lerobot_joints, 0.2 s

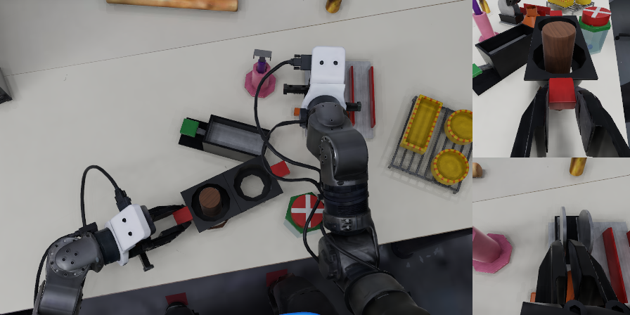R joints -50 0 -18 10 4 67 -18, 432 -171 60, 75 -18 -64, -22 -97 1, 3. L joints -12 56 -20 -4 -37 -1 -54, 245 88 73, 24 -91 -34, -97 -25 -1, 22. Camera 77 36 958, 26 -5 -96, -20 -98 0
{"right_j1.pos": -50.1, "right_j2.pos": 0.2, "right_j3.pos": -18.0, "right_j4.pos": 10.0, "right_j5.pos": 3.7, "right_j6.pos": 67.4, "right_j7.pos": -17.5, "right_grip.pos": 3, "left_j1.pos": -12.1, "left_j2.pos": 56.4, "left_j3.pos": -20.0, "left_j4.pos": -3.9, "left_j5.pos": -36.7, "left_j6.pos": -1.2, "left_j7.pos": -54.4, "left_grip.pos": 27}

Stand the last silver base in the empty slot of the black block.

{"right_j1.pos": -49.7, "right_j2.pos": 0.0, "right_j3.pos": -18.2, "right_j4.pos": 9.6, "right_j5.pos": 3.8, "right_j6.pos": 67.7, "right_j7.pos": -17.4, "right_grip.pos": 0, "left_j1.pos": -12.1, "left_j2.pos": 56.4, "left_j3.pos": -20.0, "left_j4.pos": -3.9, "left_j5.pos": -36.7, "left_j6.pos": -1.2, "left_j7.pos": -54.4, "left_grip.pos": 9}
